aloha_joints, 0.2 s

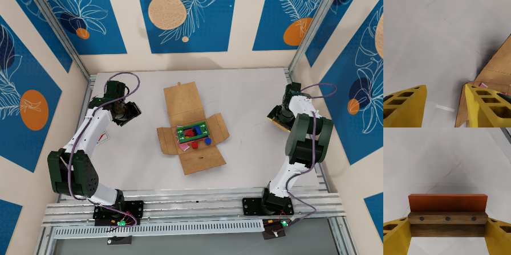R joints -16 106 75 -49 5 27, 359 -422 60, 15 -14 -98, -69 -73 0, 80. L joints -7 86 71 -48 1 -37, 360 256 160, 44 -8 -89, 43 -85 29, 46. Camera -170 -9 956, 50 1 -86, -2 -100 -2
[-0.121, 1.502, 1.246, -0.844, 0.024, -0.646, 0.49, -0.271, 1.848, 1.313, -0.847, 0.087, 0.467, 0.86]

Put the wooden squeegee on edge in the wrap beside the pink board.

[-0.147, 1.528, 1.278, -0.925, 0.110, -0.503, 0.50, -0.171, 1.700, 1.188, -0.776, 0.162, 0.402, 0.74]
